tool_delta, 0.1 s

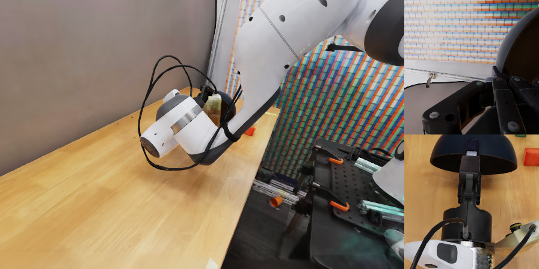R 67 235 683, 51 -16 85, 7 99 15, 4. Camera 406, 5 52 85, 100 -9 0

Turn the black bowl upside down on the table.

R494517497504501497496
